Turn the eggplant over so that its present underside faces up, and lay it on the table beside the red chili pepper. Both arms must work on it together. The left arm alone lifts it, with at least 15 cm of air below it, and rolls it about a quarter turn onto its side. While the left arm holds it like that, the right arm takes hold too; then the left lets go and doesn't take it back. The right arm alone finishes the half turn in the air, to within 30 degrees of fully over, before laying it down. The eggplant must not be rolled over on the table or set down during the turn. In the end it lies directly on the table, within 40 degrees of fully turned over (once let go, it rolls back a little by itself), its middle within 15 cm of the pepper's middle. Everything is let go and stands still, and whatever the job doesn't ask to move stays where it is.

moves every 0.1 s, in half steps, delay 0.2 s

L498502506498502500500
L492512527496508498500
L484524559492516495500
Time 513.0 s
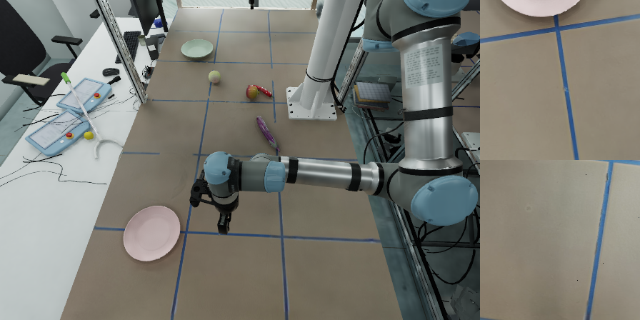C556 R512705713506600498490503599087 L488702326503600499518500598087

L476540600487528493500
L469558645483538491500
L471576691479548492500
L480592736479558494500
L489574695486546495500
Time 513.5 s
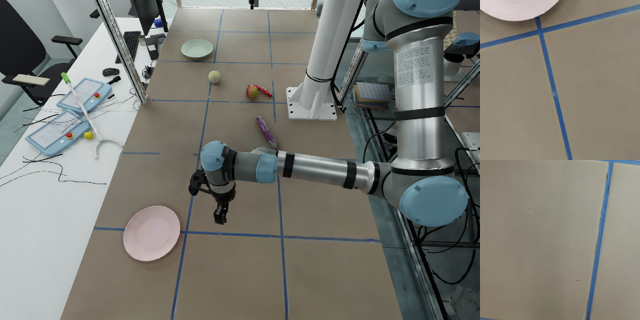C556 R512705713506600498490502599087 L485707336505600494528505596087

L505584726488552497500
L528592757492556499500
L528574710494546498500
L555582747498552500500
L585586776502554500500
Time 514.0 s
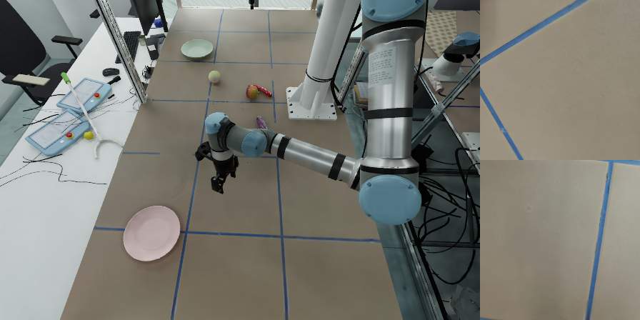C556 R512705713506600498490503599087 L484719369505599484553511584087

L575568725502544500500
L606570755508548499500
L584548686508534499500
L617550716512538501500
L646546735516540501500
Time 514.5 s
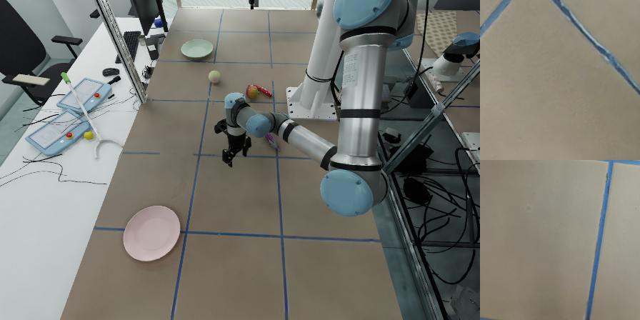C556 R512705713506600498490503599087 L495731405501598483573511568087

L623536691514532501500
L646530701518532499500
L655520695520530496500
L663514688522530496500
L653506667520526496500
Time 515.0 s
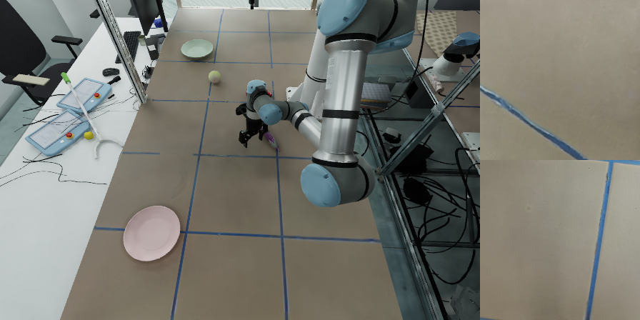C556 R512705713506600498490503599087 L513738436499599490584507554087

L622502627518520497500
L583498584512512497500
L548498548508506497500
L526498526
L511498513
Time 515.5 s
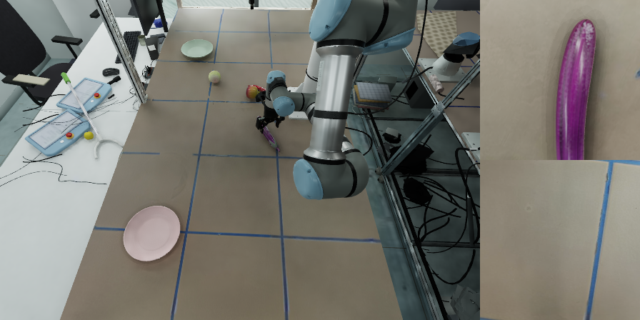C556 R512705713506600498490502599087 L533739458500600499590501544087

L505498508
L502498506
L502498504
hold
hold
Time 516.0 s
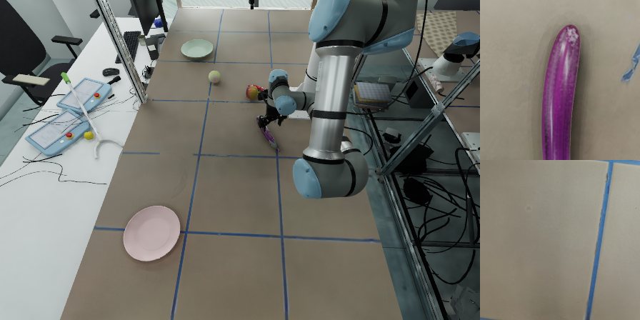C556 R512705713506600498490502599087 L536739460500600500590500543087

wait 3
L488530497
L467586488
L455614483
L459600485
L471572488
L483542491
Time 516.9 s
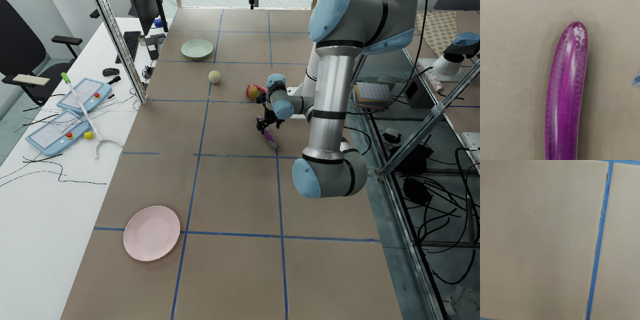C556 R512705713506600498490502599087 L533746460500600500590500543087

L490522495
L494510496
L496504498
hold
hold
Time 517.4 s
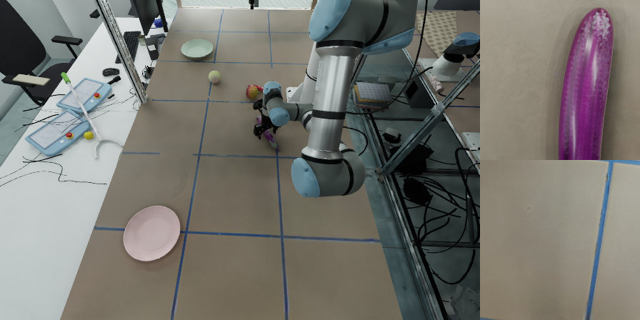C556 R512705713506600498490502599087 L530753459500600500590500543087

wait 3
R501500488 L508500503500498502500
R502498476 L516500505500496502500
R503498466 L516500505500496502460
R505496458 L514500503500498500460
R506496453 L510500501498498500460
R506496451 L506500502
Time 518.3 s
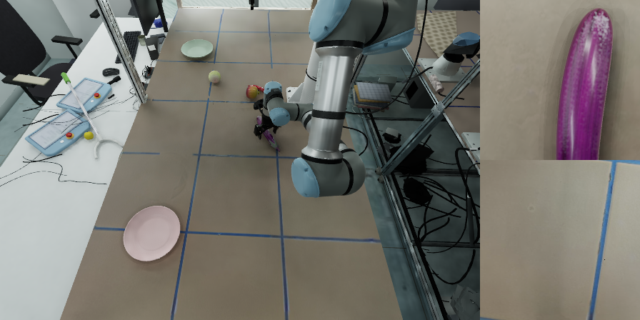C556 R512705711506600498490503599087 L531753459500600500590500544087

R506496451 L504500500498500500460
R506496451 L502500502500500500460
R506496451 L502500502500500500460
R506496451 L502500502500500500460
R505496458 L500500500500500500460
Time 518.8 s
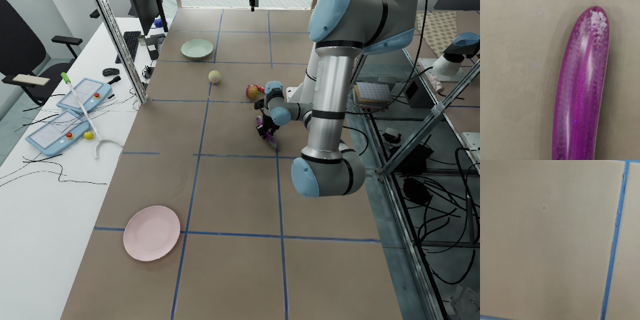C556 R513705703506600498490503599087 L532753459500600499590500544044

R503498462 L500500500500500500469
R503498462500500500489 L500488502500500500469
R505498460500500500489 L500476502500500500469
R505496456500500500489 L500466504
R506496453 L498458504
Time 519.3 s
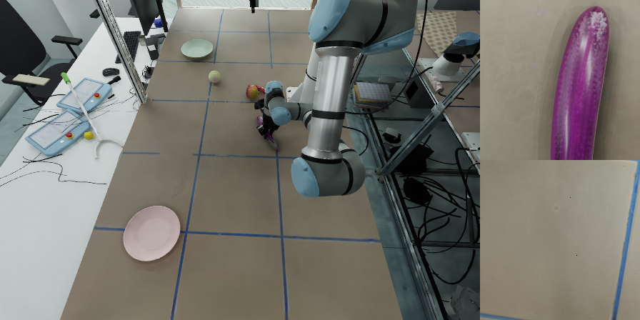C556 R514705697506600498490503599087 L532753460500600500590501544031

R506496451 L496454504
R506496451 L496454506
R504496452 L497452508
R504496452 L495454510
R504496452 L495454516
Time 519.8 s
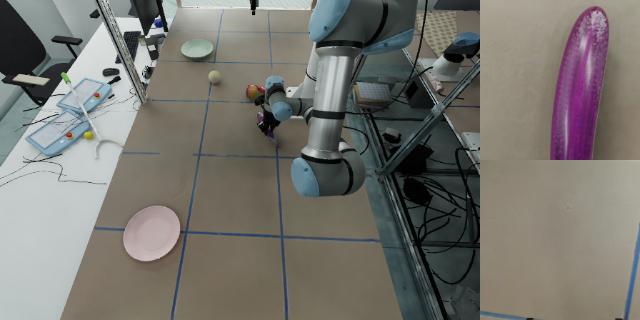C556 R515704690506600498490503599076 L532747461500600500590500544031

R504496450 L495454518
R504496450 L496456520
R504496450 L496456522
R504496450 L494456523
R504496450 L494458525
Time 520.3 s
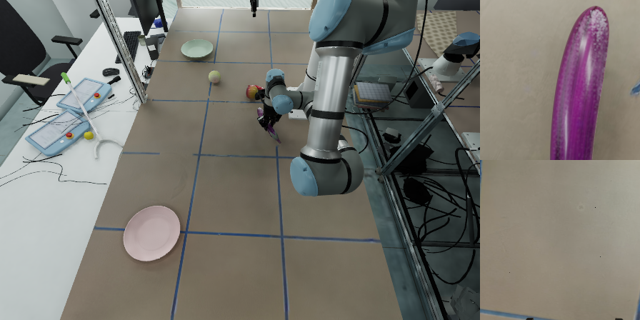C556 R516704683506600498490503599076 L532740463500600499590500544031

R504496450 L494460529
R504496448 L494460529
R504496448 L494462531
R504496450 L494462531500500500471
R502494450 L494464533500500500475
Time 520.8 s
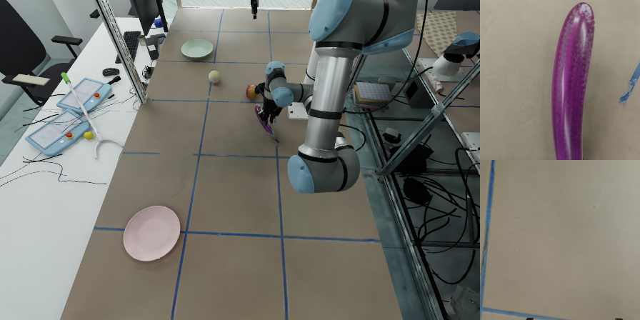C556 R517703676506600498490503599076 L532734468500600499590500544028

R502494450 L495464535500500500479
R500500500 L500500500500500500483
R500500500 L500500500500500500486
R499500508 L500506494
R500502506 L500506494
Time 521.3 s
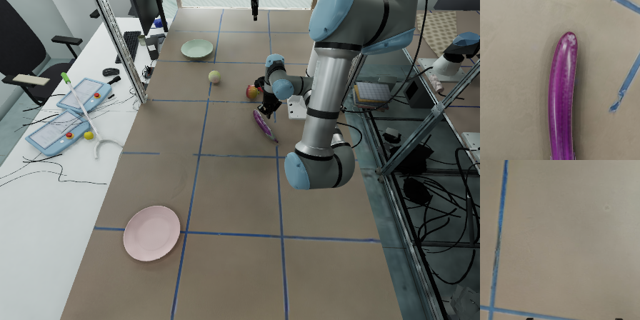C556 R517703669506600498490503599076 L531730472500600500590500544001

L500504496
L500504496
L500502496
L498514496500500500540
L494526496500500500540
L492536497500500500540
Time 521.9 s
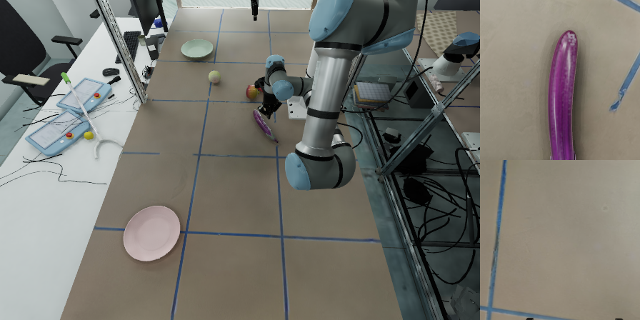C556 R517703670506600498490503599076 L532730471500600500590500544001

L490542499500498500540
L490546499500498500540
L490548499500498500540
L490548499500498500540
L490546499500498500540
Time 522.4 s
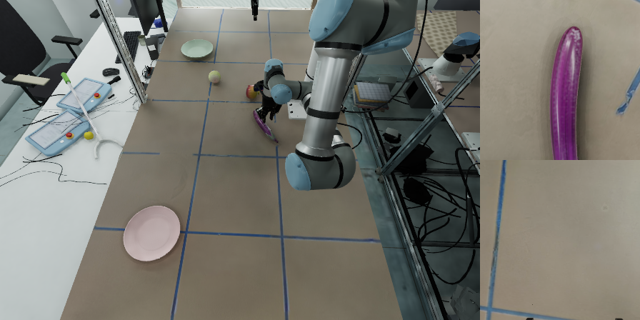C556 R517703670506600498490503599076 L531735471500600500589500545041

L490544499500500500540
L492542501500500500526
L492538501500500500512
L492536503500498500507
L492532503
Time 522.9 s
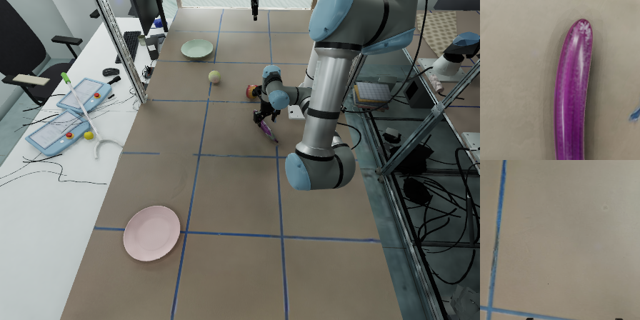C556 R517703670506600498490503599076 L529742471500600500589500545083

L494528502
L494526502
L494522500
L496516500
L496514500
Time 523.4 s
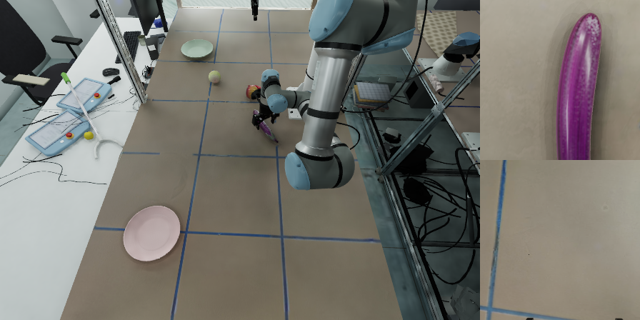C556 R517703670506600498490503599076 L528747471500600499589500546088

L496514502
L496514502
L496514502
L496512502
L496510502
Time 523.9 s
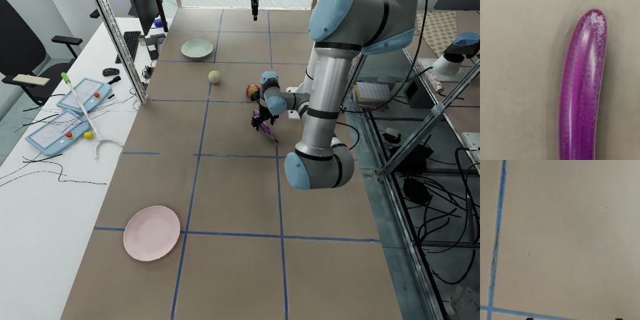C556 R517703670506600498490503599076 L528750471500600499589500546088

L496510502500498500500
L498508502
L498508502
L498508502
L498508502
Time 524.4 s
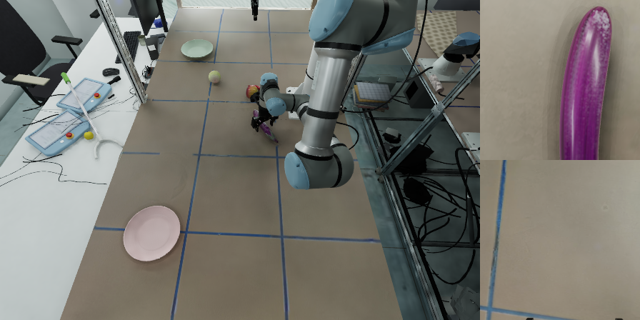C556 R517703670506600498490503599076 L527751471500600499589500546088

L498508502
L498508502
L498508502
L498508502500498500500
L498506502
